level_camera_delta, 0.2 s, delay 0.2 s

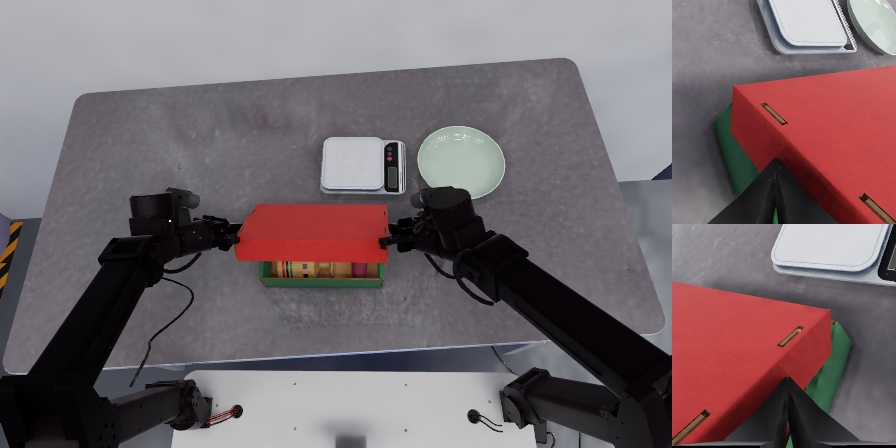R 68 733 314, -57 66 49, 82 47 32, 0. L -224 740 326, 63 63 46, 78 -51 -37, 0. Camera 878, -5 91 41, 100 5 0

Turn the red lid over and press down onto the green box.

R492500507539498500500 L504505507540503495500
